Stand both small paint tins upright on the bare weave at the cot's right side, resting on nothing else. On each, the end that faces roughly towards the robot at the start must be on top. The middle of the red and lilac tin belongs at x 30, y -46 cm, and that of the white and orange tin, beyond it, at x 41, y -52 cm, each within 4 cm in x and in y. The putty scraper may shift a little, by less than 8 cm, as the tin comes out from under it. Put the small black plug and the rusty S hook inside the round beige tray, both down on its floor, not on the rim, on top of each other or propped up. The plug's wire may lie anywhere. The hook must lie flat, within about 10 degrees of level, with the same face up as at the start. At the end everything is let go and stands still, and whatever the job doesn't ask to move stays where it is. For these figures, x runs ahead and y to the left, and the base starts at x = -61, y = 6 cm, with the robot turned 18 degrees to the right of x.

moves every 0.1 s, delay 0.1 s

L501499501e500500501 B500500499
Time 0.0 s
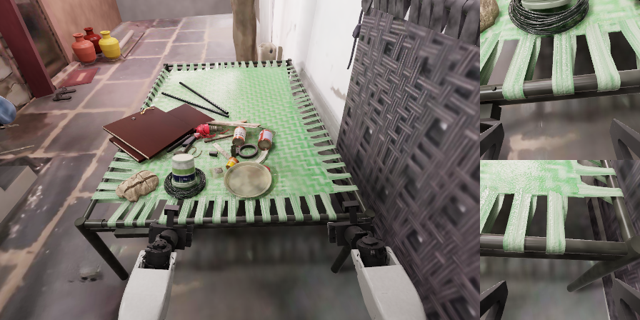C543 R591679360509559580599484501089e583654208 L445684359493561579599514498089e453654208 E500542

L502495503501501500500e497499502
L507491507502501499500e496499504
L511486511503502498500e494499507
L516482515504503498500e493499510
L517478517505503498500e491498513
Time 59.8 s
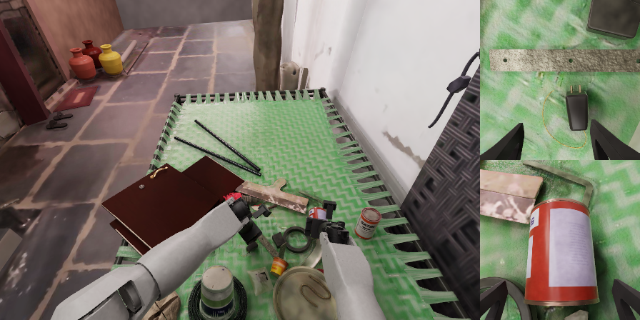C542 R580708385510573567599501483089e564652241 L512713371522596518559501419056e439630278 E500542

R507519513 L502525493499496498500
R503515512 L501516499
R501509508 L501509500
R501504506e510497506 L501506500
R501501503e510498502 L502502499
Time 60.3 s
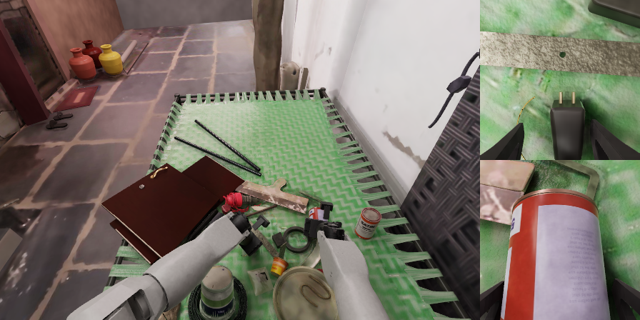C542 R582716389510575566598502482089e567650248 L513722370523596518562500422056e442633275 E500542

R504497503 L502500499
R504497502501500499460 L501500499500500500460
R501497501501500500460 L501500499500500500460
R501498500500500500460 L501500499500500500460
R501498500500500500460 L501499498500500500476
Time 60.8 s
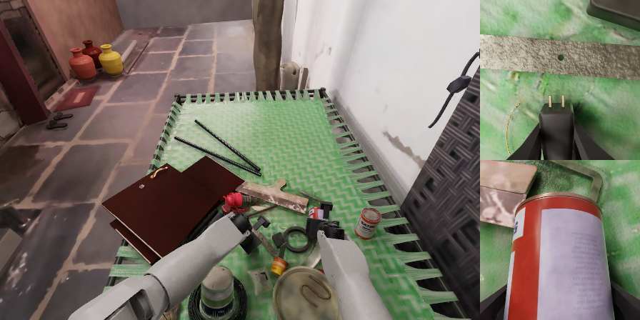C542 R582716390510574566599501483074e569650248 L513722370523596518562499422025e443633276 E500542

R500498500500500500460 L501499499500500500477e498496502
R500498500500500500460 L500499499500500500477e498496503
hold
hold
hold
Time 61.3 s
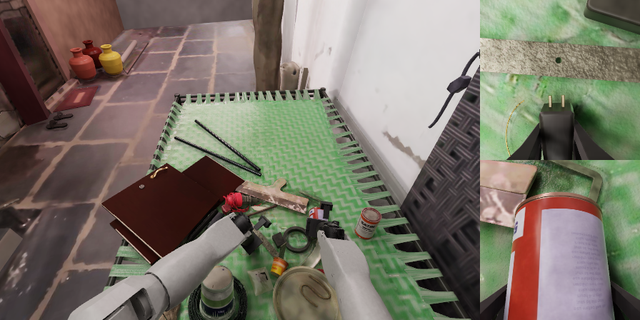C542 R582716390510574566599501483074e569650248 L514722370523596518562500421025e443633276 E500542

hold
hold
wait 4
R500494499500499499490 L501497500
R500490499500498498490 L501496500
R501479498500496496490 L500493500
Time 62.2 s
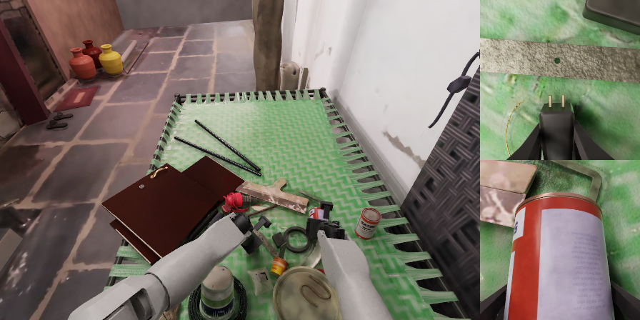C542 R583715389511575566599500484074e571650247 L514722369523596518562500422025e442633276 E500542

R500471498500493494490 L500490500
R503466496499488489490 L500484499500503499490
R508465494499485485490 L499479499501505498490e480486508
R518470491500481480490 L498472500503508497490e472480511
R522475489500478476490e570491488 L496465504504511496490
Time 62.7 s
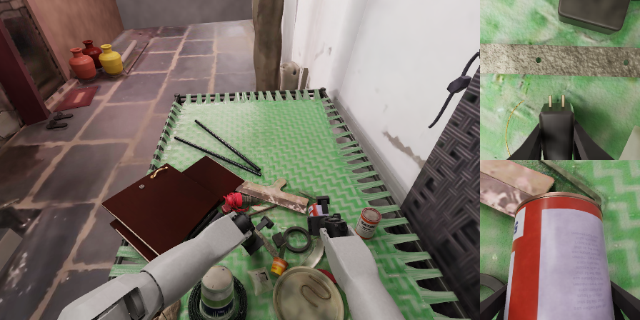C542 R582701387510574567598480507074e584651243 L517716365528595515556497417025e436630278 E500542

R526478487499475472490e581484490 L496461503505514495490
R528477485498472468490e589477493 L497462500505517495490
R528473484498468465490e595468495 L500467492504520497490
R529471482498465462490e601458498 L501470489503520499490
R532467481498461458490e605448501 L504473487503521501490e482468519
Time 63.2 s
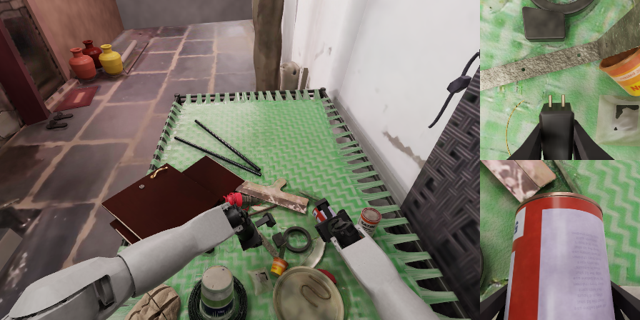C542 R588697381512572568581453535074e608646240 L517702361539592509527498404025e424619283 E500542

R535464480498458455490e608439504 L505476486503521502490e487468521
R538464477497456452490e608430506 L507478484502522504490
R540464475496453449490e607422507 L509481484502522505490
R543468471492453446490e602416510 L513486481502521505490
R547472467489453444490e595413512 L517489476502520504490
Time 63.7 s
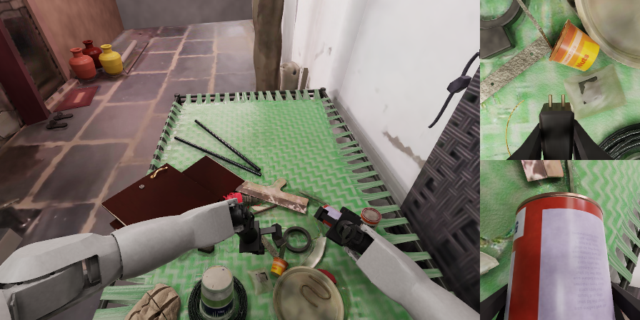C542 R593690377512569572542431559074e631633242 L519696350533594496490499401025e420608291 E500542

R553479464484455441490e585413515 L522492473501519502490
R558485461480457439490e574416517 L523495471501519501490
R562489460477461439490e562423518 L524497471501518501490
R565491462476465439490e550432518 L525498471501518501490e514507501
R564491467477470442490e537443516 L527499470502518500490e516511498
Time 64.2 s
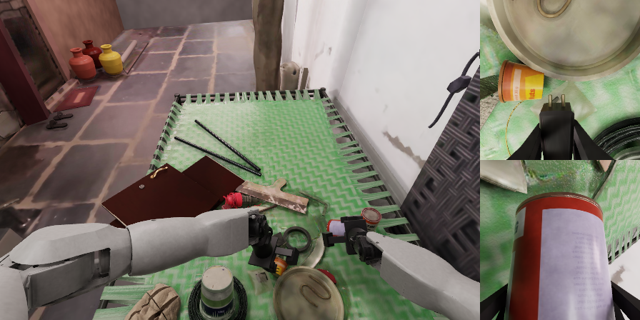C542 R602691365520574564472442576074e650615247 L529695335526596486457499410025e425606295 E500542

R558490472480474447490e525456514 L528502466501517499490
R547493480482477454490e515469512 L526505461499516500490
R533496488485480464490e507482510 L525504467500515500490
R515505498491486479490 L525502472501512500490e518516493
R504513503494488486490 L524503473501510500490e517521489
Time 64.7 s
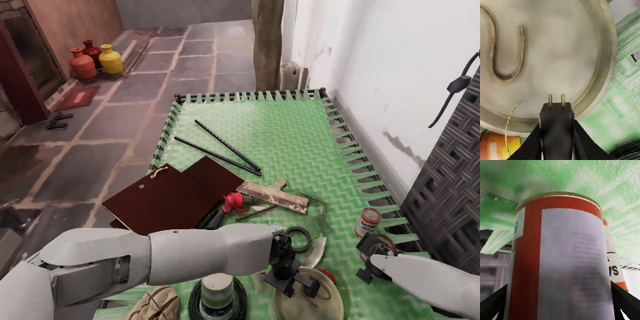C542 R622693354547569555423500564074e657604251 L541698320521596481435499424024e432610295 E500542

R500518503495492491490 L521508471499507499490
R494518504496494495490 L515510469498506500490
R494513503498497498490 L513505482
R495507505 L511502490e507515487
R496502505 L508500496e505516485
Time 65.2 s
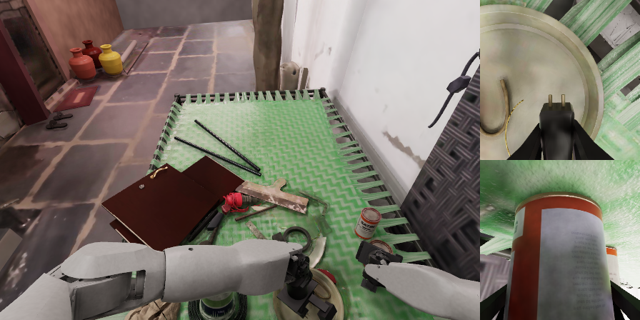C542 R623701354549568555419512557074e655606253 L548701310520596480429500430024e437617292 E500542

R497502503 L504503491
R497502501 L500504490
R497501500
R496500500 L501497502
R497499501 L501497502
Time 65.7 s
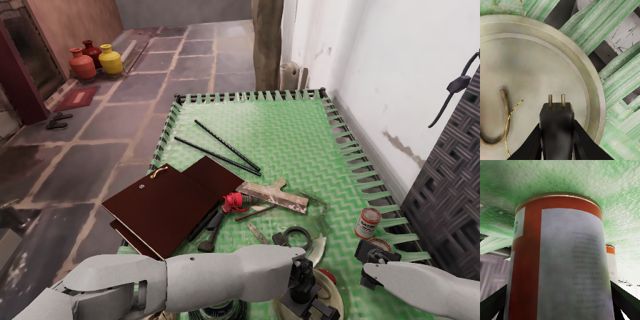C542 R623702355549567556419512557074e654607254 L549703307520596479429500430024e438621288 E500542

R496499501 L501497501
R496500500 L500498501
R497500500 L500498501
R498499500 L500498501
L500498500
L500498500
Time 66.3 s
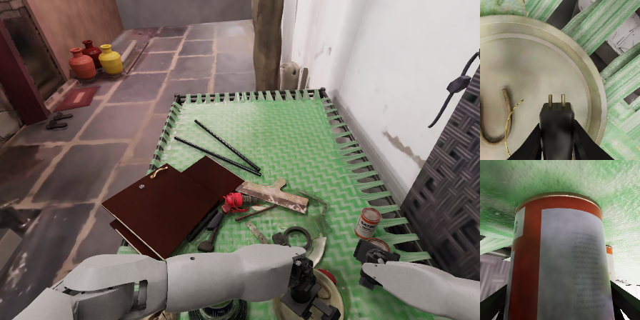C542 R622702355548567556419511557074e654607254 L549703308521596479429500430024e438621288 E500542

hold
L500498500
L500498500
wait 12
R500498500500500500518 L500503500
R500498501500500500517 L500507500
R500498500500500500516 L500515499
L500521499e507513487
L500522497e507515485
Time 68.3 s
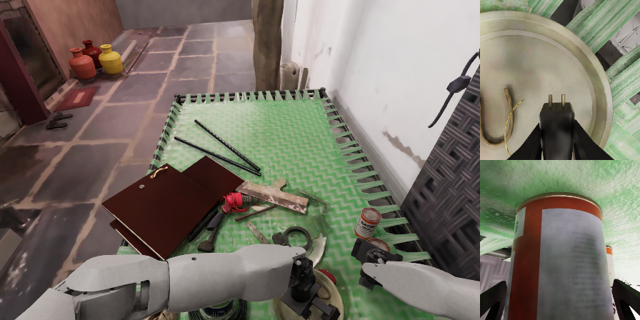C542 R622702355548567556419511557089e654607254 L550706310521596481429501430024e440622288 E500542

L500522492
R500497500 L500515494498500500514
R499496499 L501508498499500500506
R497492497 L501503500500500500516
R495489495 L501501499500500500511e501505492
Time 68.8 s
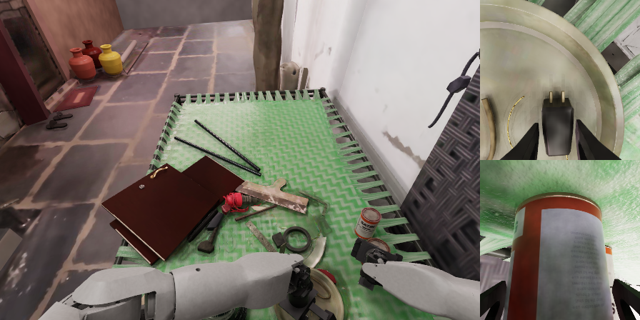C542 R621701355548568556418511557089e654606253 L549713308520596479429499430035e442627284 E500542

R493484492 L501497499500500500507e500505492
R495479490 L500496496
R495472490 L498487494499500500505
R493468491 L498475496499500500505
R494464493 L497460498500500500520
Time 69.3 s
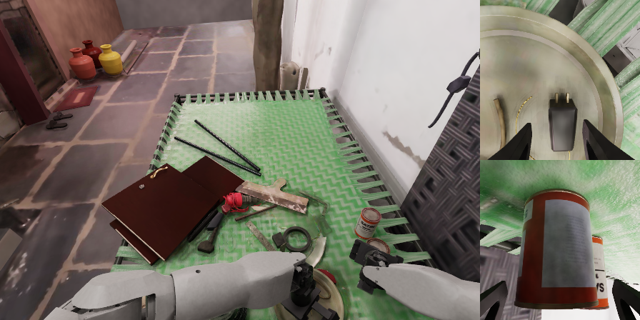C542 R616692349547568556418511557089e657603252 L551707306520596478428499430045e441626284 E500542

R495463494 L494450505501499500518
R497468495 L493448505501500499530
R499472496 L493453503500500499522
R500481497 L494468501500500500518e488481512
R500487499 L495480501500500500509e492484510
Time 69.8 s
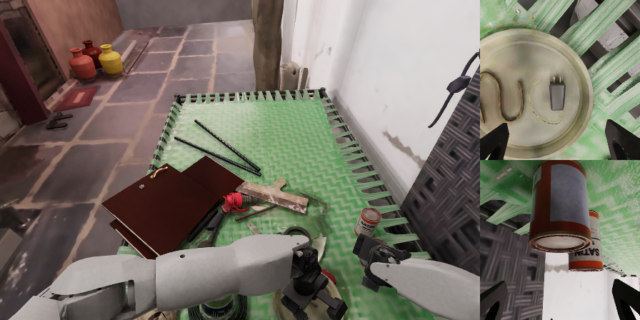C542 R614679347547568556418510556089e661598250 L549685307521595479429500430086e435620288 E500542

R500493500 L497490502500500500505
R501496500 L498497501
R501496500 L499500498
R501496500 L499500498
R501497500 L499500498
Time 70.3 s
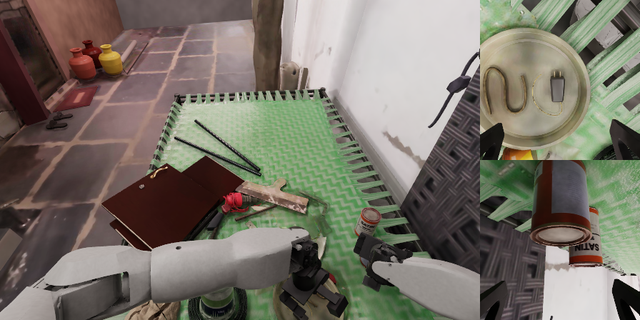C542 R614678346547568556418511556089e662597250 L548682308521596480429500430089e433617290 E500542

R501497500
hold
hold
hold
hold
hold
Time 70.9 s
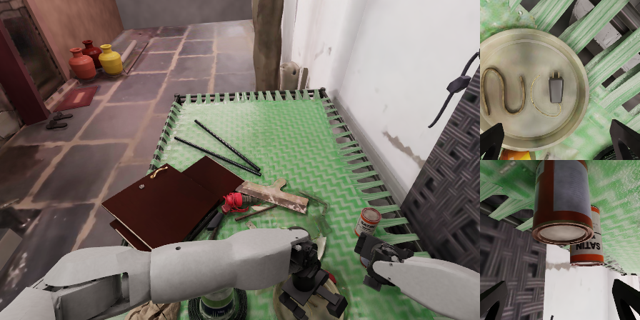C542 R614678346548568556418511556089e662597250 L548683308521596479429500430089e433617290 E500542

hold
hold
hold
hold
hold
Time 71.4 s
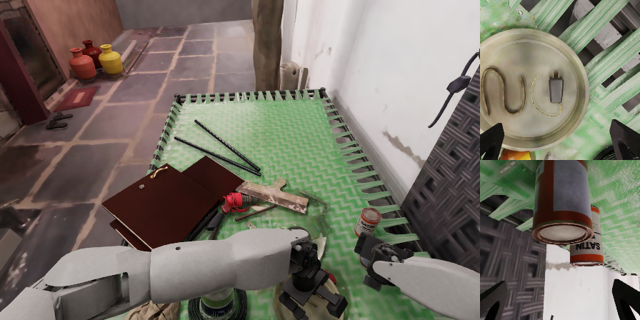C542 R614678346548568556418511556089e662597250 L548683308521596479429500430089e433617290 E500542

hold
hold
hold
hold
hold
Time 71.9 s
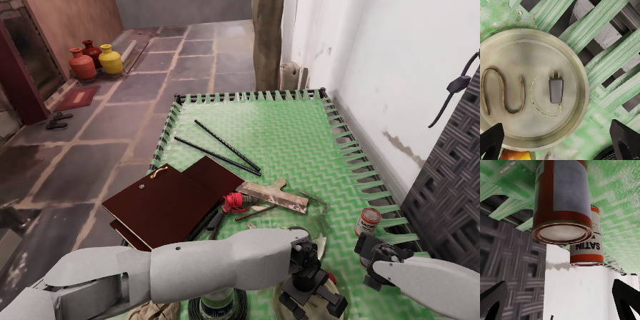C542 R614678346547568556418511556089e662597250 L548683308521596479429500430089e433617290 E500542

done
